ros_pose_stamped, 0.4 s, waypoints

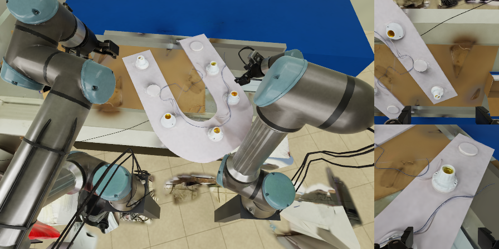R 581 -216 116, 41 43 -80, 83 -53 14, 88. L 367 333 422, 47 -2 -88, 2 100 -1, 87. Camera -144 39 942, 46 0 -89, 5 -100 2
right_pose: {position: {x: 0.5814, y: -0.2159, z: 0.1157}, orientation: {x: -0.822, y: -0.475, z: -0.303, w: 0.088}}
right_gripper: {position: 0.0876}
left_pose: {position: {x: 0.3671, y: 0.3334, z: 0.4222}, orientation: {x: 0.011, y: 0.970, z: -0.008, w: 0.244}}
left_gripper: {position: 0.0874}

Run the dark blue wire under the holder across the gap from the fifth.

right_pose: {position: {x: 0.5801, y: -0.1911, z: 0.0867}, orientation: {x: -0.858, y: -0.399, z: -0.294, w: 0.137}}
